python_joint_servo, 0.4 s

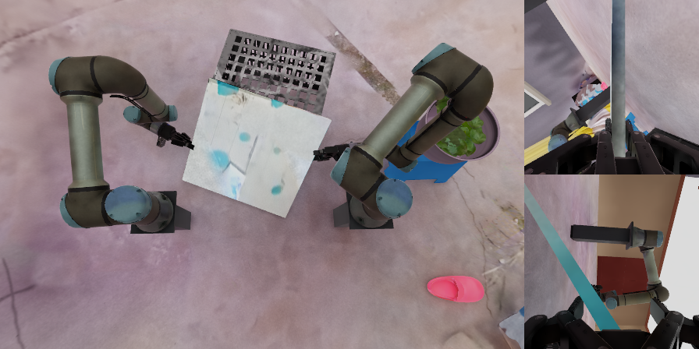R joints 48 -19 126 -104 -49 -95, 264 -231 240, -11 99 6, -4 -6 100, 88. L joints 93 -16 97 -98 -147 114, 357 335 156, -48 -86 -16, 58 -18 -79, 19. Camera -140 -5 1465, 25 0 -97, -2 -100 0
right.servo_j([0.833, -0.325, 2.201, -1.812, -0.854, -1.658])
right.gripper.move(0.088)
left.servo_j([1.622, -0.274, 1.695, -1.702, -2.571, 1.985])
left.gripper.move(0.019)

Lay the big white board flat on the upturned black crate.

right.servo_j([0.829, -0.311, 2.212, -1.829, -0.860, -1.656])
left.servo_j([1.624, -0.286, 1.696, -1.703, -2.558, 1.974])
left.gripper.move(0.000)
